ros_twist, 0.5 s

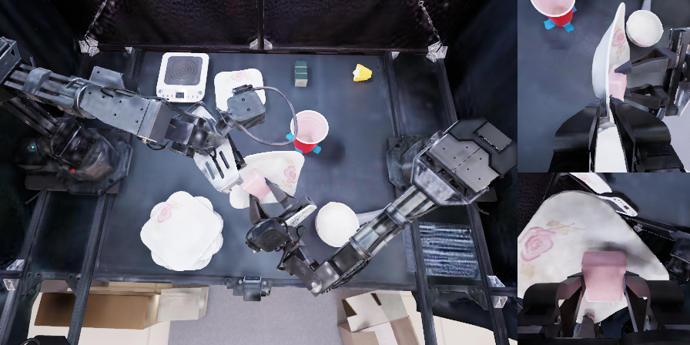R -127 -12 206, 85 52 -11, -50 72 -48, 35. L -102 25 287, 13 -44 -89, -87 -47 10, 7. Camera -314 -22 805, 35 2 -94, 3 -100 -1

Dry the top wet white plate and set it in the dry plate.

right_twist: {linear: {x: 0.023, y: -0.058, z: 0.042}, angular: {x: 0.00, y: 0.00, z: 0.00}}
right_gripper: {position: 0.000}
left_twist: {linear: {x: 0.001, y: 0.000, z: -0.001}, angular: {x: 0.00, y: 0.00, z: 0.00}}
left_gripper: {position: 0.000}
